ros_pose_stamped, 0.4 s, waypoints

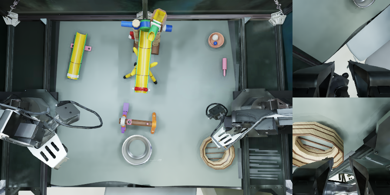R -117 -341 71, -42 -26 -87, 51 -86 1, 27. L -114 246 282, -42 -11 -90, -57 -74 36, 21. Camera 3 -2 854, 7 0 -100, 0 -100 0
right_pose: {position: {x: -0.1172, y: -0.3407, z: 0.0709}, orientation: {x: 0.932, y: 0.258, z: -0.244, w: 0.070}}
right_gripper: {position: 0.0272}
left_pose: {position: {x: -0.1143, y: 0.2457, z: 0.2818}, orientation: {x: 0.914, y: -0.338, z: -0.184, w: 0.127}}
left_gripper: {position: 0.0205}

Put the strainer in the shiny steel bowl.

right_pose: {position: {x: -0.1299, y: -0.3528, z: 0.0458}, orientation: {x: 0.930, y: 0.260, z: -0.249, w: 0.075}}
right_gripper: {position: 0.0278}
left_pose: {position: {x: -0.1159, y: 0.2445, z: 0.2807}, orientation: {x: 0.913, y: -0.342, z: -0.186, w: 0.124}}
left_gripper: {position: 0.0208}
